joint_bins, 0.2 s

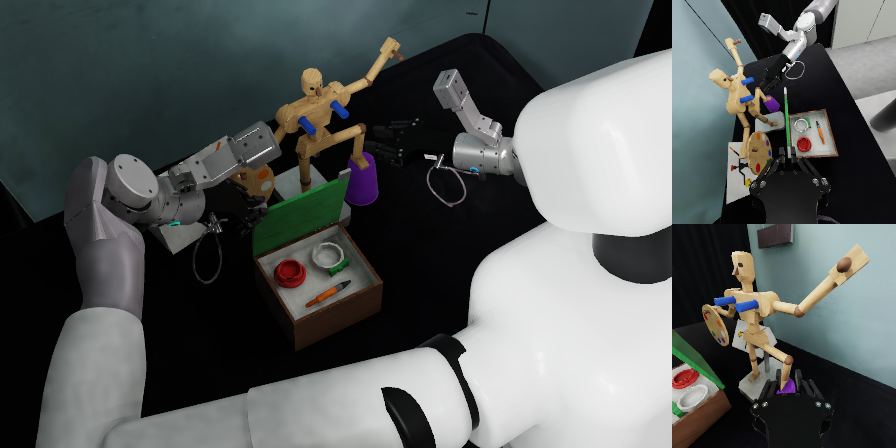R joints 43 47 -73 -88 57 -9 -5, 558 -69 143, 76 61 -25, 64 -77 7, 26. L joints -72 65 72 -95 -32 7 -61, 449 188 229, 20 -70 -69, -96 -1 -27, 13. Camera -246 435 1118, 55 -29 -79, -46 -89 1

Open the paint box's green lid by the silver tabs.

128 128 128 128 128 128 128 93 112 91 132 183 126 138 91 50
